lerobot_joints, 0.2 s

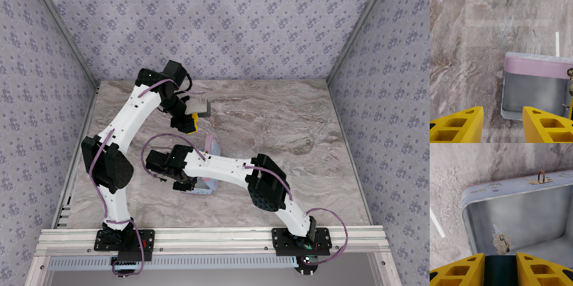R joints 70 125 109 -72 15 -10, 192 84 100, 25 -6 -97, 95 -18 26, 24. L joints -25 111 115 -80 27 61, 336 61 234, -1 -49 -87, -100 0 1, 32. Camera -160 -1 958, 50 -1 -86, -1 -100 0
{"right_j1.pos": 69.6, "right_j2.pos": 124.7, "right_j3.pos": 109.0, "right_j4.pos": -72.2, "right_j5.pos": 14.7, "right_j6.pos": -10.0, "right_grip.pos": 26, "left_j1.pos": -25.2, "left_j2.pos": 110.6, "left_j3.pos": 114.7, "left_j4.pos": -80.2, "left_j5.pos": 26.8, "left_j6.pos": 61.2, "left_grip.pos": 34}

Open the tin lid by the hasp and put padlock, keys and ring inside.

{"right_j1.pos": 66.8, "right_j2.pos": 126.5, "right_j3.pos": 106.3, "right_j4.pos": -66.1, "right_j5.pos": 14.6, "right_j6.pos": -13.4, "right_grip.pos": 14, "left_j1.pos": -25.2, "left_j2.pos": 110.6, "left_j3.pos": 114.7, "left_j4.pos": -80.2, "left_j5.pos": 26.8, "left_j6.pos": 61.2, "left_grip.pos": 35}
